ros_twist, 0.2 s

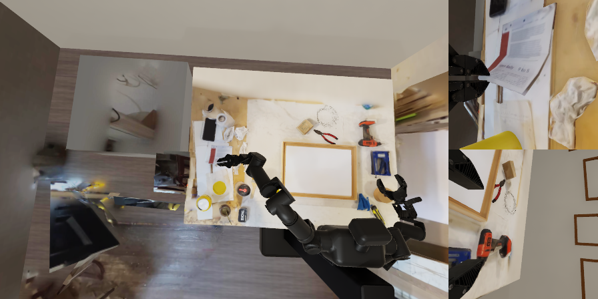R 373 -318 203, 92 29 -26, 30 -95 -1, 108. L 381 726 86, -10 65 -75, -99 -15 1, 10. Camera 309 690 1514, 11 1 -99, 6 -100 0

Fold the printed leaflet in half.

right_twist: {linear: {x: 0.000, y: 0.000, z: 0.000}, angular: {x: 0.00, y: 0.00, z: 0.00}}
right_gripper: {position: 0.108}
left_twist: {linear: {x: 0.063, y: -0.003, z: 0.092}, angular: {x: 0.00, y: 0.00, z: 0.00}}
left_gripper: {position: 0.000}
